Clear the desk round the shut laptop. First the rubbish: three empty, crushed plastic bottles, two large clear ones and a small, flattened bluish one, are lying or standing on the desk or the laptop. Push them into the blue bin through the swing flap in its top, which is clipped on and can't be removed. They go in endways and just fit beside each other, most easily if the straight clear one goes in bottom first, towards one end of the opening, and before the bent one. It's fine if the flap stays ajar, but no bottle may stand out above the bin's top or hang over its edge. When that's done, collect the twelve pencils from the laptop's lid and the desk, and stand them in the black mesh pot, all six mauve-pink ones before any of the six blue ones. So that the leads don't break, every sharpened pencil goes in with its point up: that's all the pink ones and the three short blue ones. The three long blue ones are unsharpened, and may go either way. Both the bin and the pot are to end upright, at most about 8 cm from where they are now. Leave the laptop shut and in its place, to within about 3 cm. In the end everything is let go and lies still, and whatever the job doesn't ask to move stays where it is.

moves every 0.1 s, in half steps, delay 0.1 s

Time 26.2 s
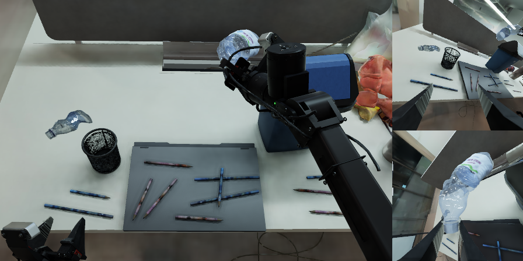C555 R522626379459547578572569496024 L432681317525518595590459484088

R582396469492546531490
R583400467492548531490
R587410466494556542490
R591424467493562551490
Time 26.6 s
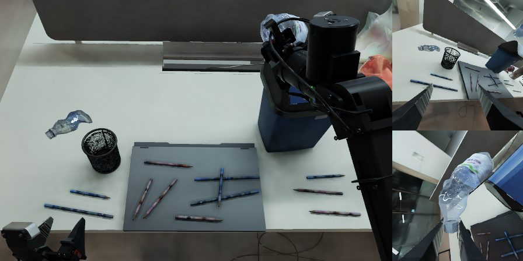C555 R537604373474542587552582476024 L432681317525518595590459484088

R587456473498566563490
R580474474504568569490
R568490481513566574490
R565492484521566575490
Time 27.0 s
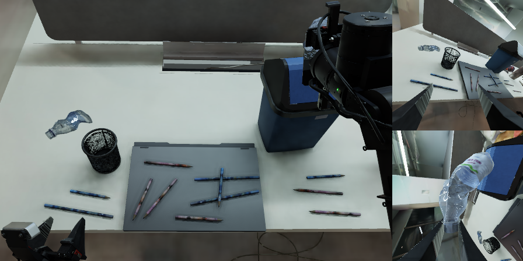C555 R552596367498538593505593463024 L432681317525518595590459484088

R560494484527564577490
R558494484533560577490
R556496483538556576490
R556496483540556575490
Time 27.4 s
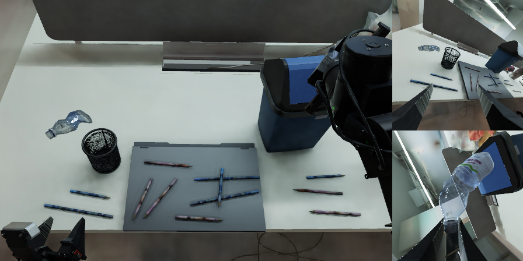C555 R564597363523526594447584490024 L432681317525518595590459484088

R544496488536544561490
R534498488529534546490
R519496494519518525490
R509494497509508511490
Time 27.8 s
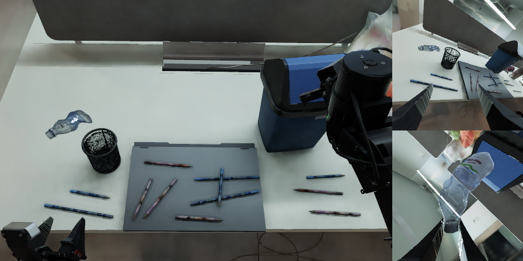C555 R570597361537519591426566516024 L432681317525518595590459484088

R503496499
hold
hold
hold
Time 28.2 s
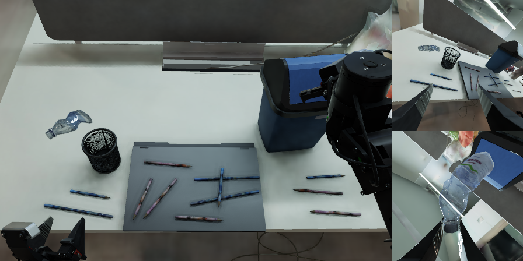C555 R570597361538518591425563519024 L432681317525518595590459484088

R504514512503502497490
R507530522504502495490
R506542527
R506542527
R503542528
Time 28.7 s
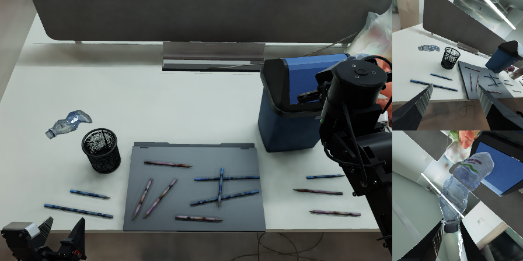C555 R572603364540517590426564521024 L432681317525518595590459484088

R502546532
R500554536
R501560540498498499490
R501562540496498499490
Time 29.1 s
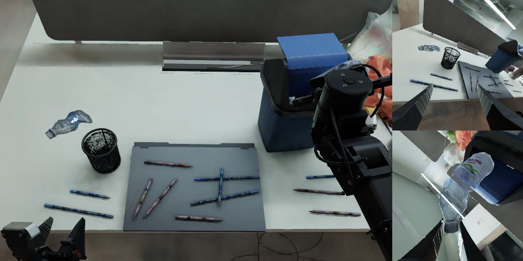C555 R573612369540517590426564521024 L432681317525518595590459484088

R501562540496498499490
R501560540494498498490
R501560540494500498490
R504562539494500498490
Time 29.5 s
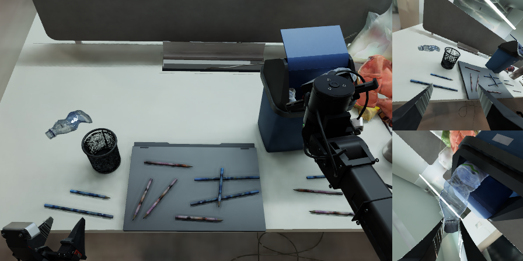C555 R573624376540520590426565519024 L432681317525518595590459484088

R506562540494500498490
R504554539
R504546537496500499490
R502526524
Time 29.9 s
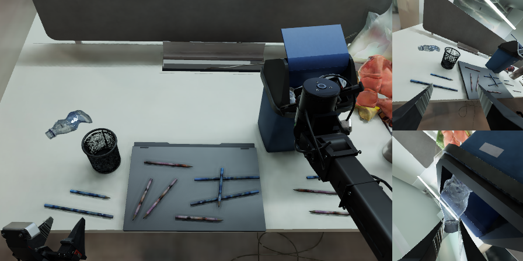C555 R574637384541523588427566517024 L432681317525518595590459484088

R501508511
R499494502
R499496502
hold
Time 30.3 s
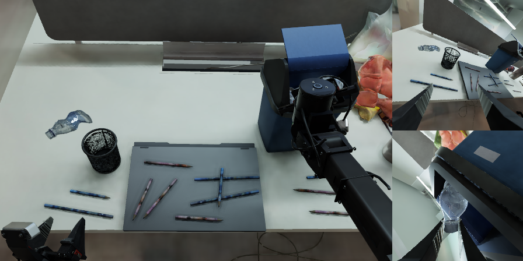C555 R574638385541524588427566516024 L432681317525518595590459484088

hold
hold
hold
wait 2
R500500500500500500523 L490506530484492484490
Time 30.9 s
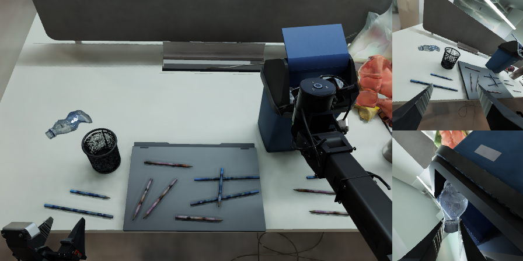C555 R574638385541523588427566516024 L432681317525518595590459484088

R500500500500500500523 L480510561471484467490
R500500500500500500519 L468502595461474447494
L461492616459466435500
R487490470 L460498624454462430500
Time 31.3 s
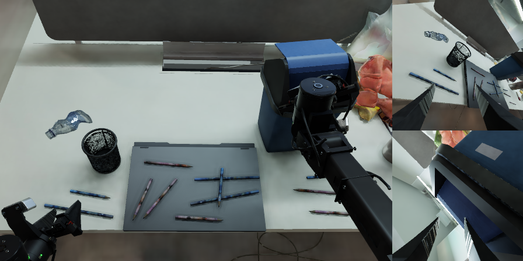C555 R574638385541523588427566516045 L428686329519537591579439508079

R474478440 L462506620450458428500
R459468423485488482500 L463514616448456430500
R455470421472474465500 L462522612443454430500
R460490444458458444500 L463526608441450431500
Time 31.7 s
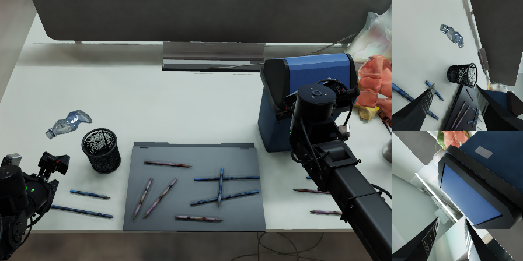C555 R568630374536524590432573507045 L420687356516560578535422552079

R465508467452448431500 L464526606440446433500
R465516480452440425500 L464526602439442437500
R465510480456436424500 L464526600436440438500
R463504477464432425500 L466526594437438443500
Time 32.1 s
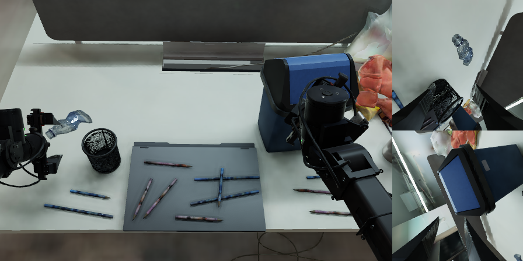C555 R561630369516538591473590467045 L413690380519578559483443580079

R463506477468428426500 L468526588436438447500
R462508475472424427500 L477522562445448458500
R462508475476422428500 L485520537454458468500
R460514476481418430500 L496512507471476480500
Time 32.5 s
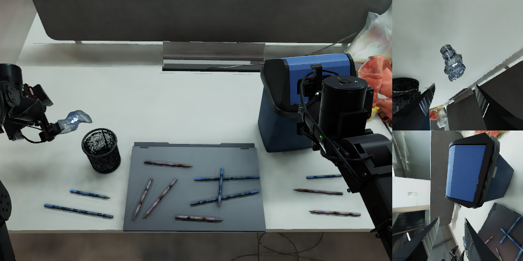C555 R555628366494550586531583454045 L406693398523588541445477581079

R460516474487416432500 L502508488482490490500
R460514474494414437500 L505498485491498495500
R458512473499410441500 L505496491
R459510471505408447500 L505500491
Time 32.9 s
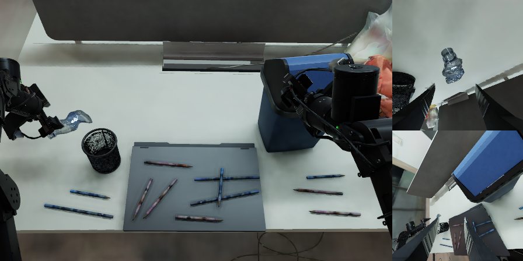C555 R549628362474559577574563476045 L405694397524590537441484579079

R460510469510406451500 L504498493
R458508469520404458500 L504498495
R456508468525404462500
R456504468534404469500
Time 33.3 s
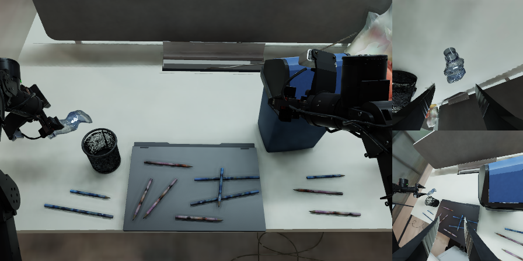C555 R541628358449563559586536537045 L406694396525590535441486579079

R454502468538404475500
R457502466546408484500
R457502466549410491500
R463500471543428498500
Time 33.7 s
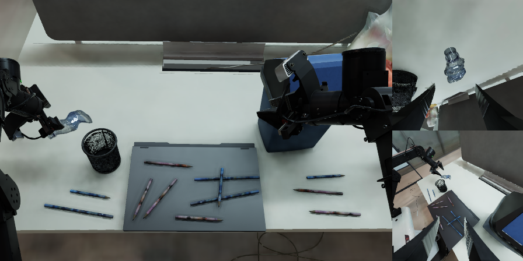C555 R535627354430557542558512580045 L406693396526590535441486580079

R470500475534444501500
R483498482518470502500
R489500488505486504500
R494502492497496503500
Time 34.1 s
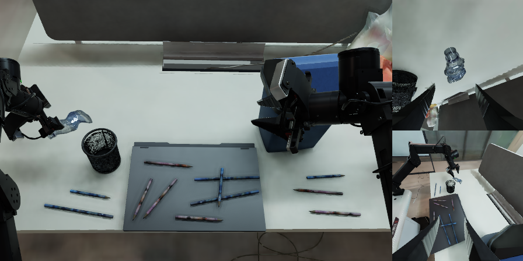C555 R531627352420551531532493594045 L406694396526590535441486580079

R494502492494496504500
R494502492494496504500
R494502492494498504500
R497502495
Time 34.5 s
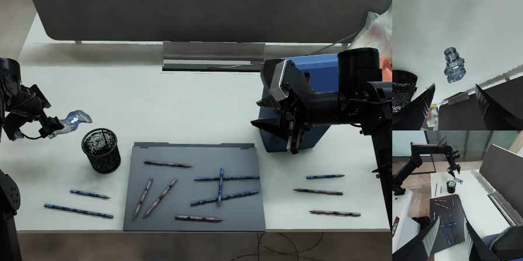C555 R531627351419550530531495595045 L406694396526590535441486580079

R499502496
R499498497
hold
hold
